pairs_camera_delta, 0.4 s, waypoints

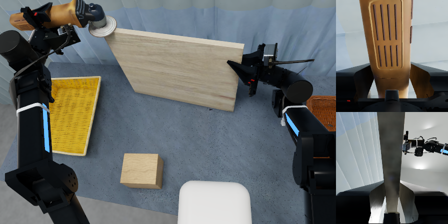R 180 -146 684, -94 -34 -3, -30 87 -38, 17. L -327 -283 689, 15 -91 38, -7 -40 -91, 49. Camera 881, -17 -43 -88

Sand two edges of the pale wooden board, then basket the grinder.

R: position x=+3 y=-1 z=-2 rotation rx=+0.0 ry=-0.4 rz=+0.5 grip=-17 | L: position x=-12 y=+3 z=+13 rotation rx=-2.3 ry=+0.7 rz=-0.9 grip=-43
